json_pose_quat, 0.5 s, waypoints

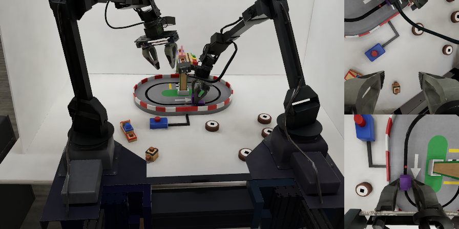R 411 -59 55, 0 27 -96, 100 1 1, 28. L 271 74 260, -9 -29 -95, -54 -79 29, 55. Camera -723 124 713, 84 -6 -55, -7 -100 0
{"right": {"position": [0.411, -0.059, 0.055], "rotation": [0.095, -0.695, -0.706, -0.100], "gripper": 0.028}, "left": {"position": [0.271, 0.074, 0.260], "rotation": [0.153, 0.946, -0.287, -0.003], "gripper": 0.055}}

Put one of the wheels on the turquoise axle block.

{"right": {"position": [0.410, -0.060, 0.052], "rotation": [0.093, -0.695, -0.706, -0.097], "gripper": 0.045}, "left": {"rotation": [0.151, 0.946, -0.287, 0.001], "gripper": 0.065}}
